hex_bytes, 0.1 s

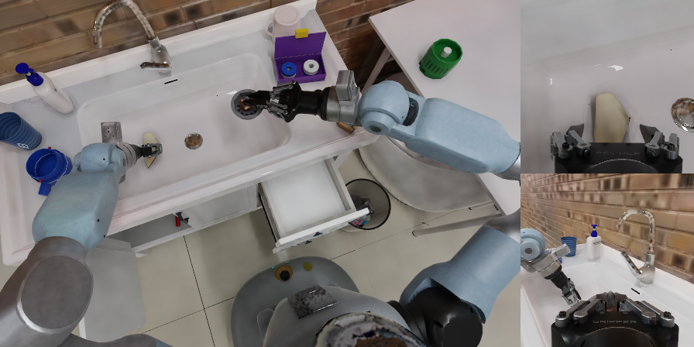R -27 601 373, -92 29 25, 26 -1 97, 13. L -359 867 363, -2 87 50, 100 0 4, 80. Camera 1339, 0 95 30, 100 0 0

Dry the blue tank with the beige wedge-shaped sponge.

800800800800800800FFF80580C8197FB8057F6395
